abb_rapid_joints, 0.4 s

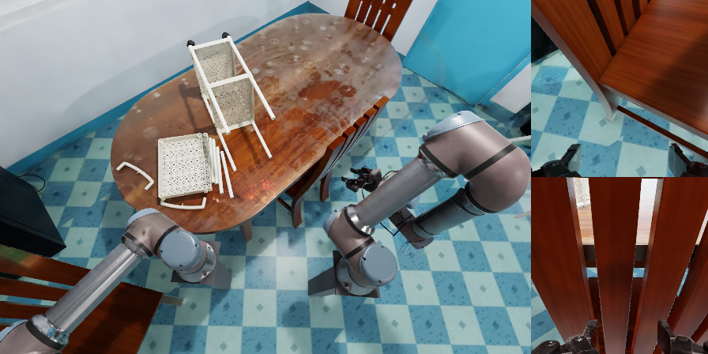R joints 35 -54 146 -163 -32 69, 455 -326 -40, 59 63 -50, 73 -68 -1, 64. L joints 61 -169 -44 -70 65 -37, -568 898 -226, 38 26 -89, 25 -95 -17, 88. Camera -146 44 1021, 46 2 -89, 7 -100 2
T_ROB_R: MoveAbsJ [35.4,-54.2,146.5,-163.2,-31.8,68.8], vmax, fine, tool0;
T_ROB_R: g_MoveTo 64.0;
T_ROB_L: MoveAbsJ [60.7,-169.4,-44.1,-70.5,65.5,-37.5], vmax, fine, tool0;
T_ROB_L: g_MoveTo 87.6;

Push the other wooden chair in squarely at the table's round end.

T_ROB_R: g_MoveTo 63.2;
T_ROB_L: MoveAbsJ [60.8,-171.9,-45.9,-73.8,70.7,-39.7], vmax, fine, tool0;
